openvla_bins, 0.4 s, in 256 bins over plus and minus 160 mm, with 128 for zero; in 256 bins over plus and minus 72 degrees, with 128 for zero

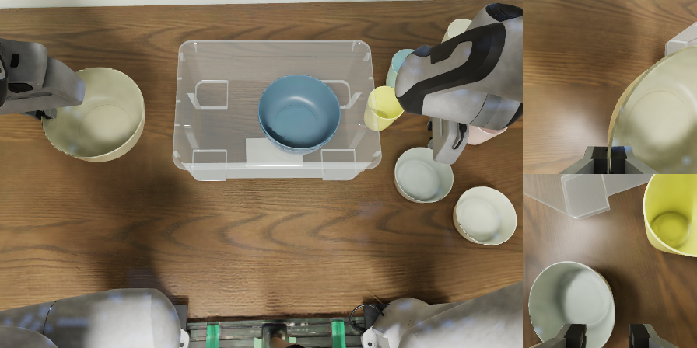R 338 -79 860, -5 52 85, 19 -83 52, 31. L -359 -101 724, 19 32 93, 98 -9 -17, 2. Camera 891, 1 -32 -95

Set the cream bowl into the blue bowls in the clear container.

130 129 135 127 127 123 100 219 108 135 128 128 128 0
